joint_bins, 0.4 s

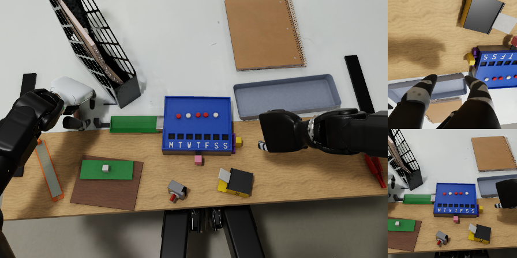R joints -103 -45 122 -10 -35 -4 2, 443 -124 124, 34 8 -94, 1 100 9, 39, tips 9 41 211, 14 94 203, -3 54 137, -25 64 135, -47 75 135. L joints -59 50 -54 27 32 -9 -33, 553 315 63, -5 -27 -96, 99 -15 -1, 29, tips 7 50 190, 16 132 185, 25 88 133, 47 95 126, 69 106 120. Camera 119 51 891, 42 0 -91, -1 -100 0

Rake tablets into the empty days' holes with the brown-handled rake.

128 128 128 128 128 128 128 96 128 128 128 128 128 128 128 128 128 128 128 128 128 128 128 127 134 115 130 166 94 171 96 128 128 128 128 128 128 128 128 128 128 128 128 128 128 128
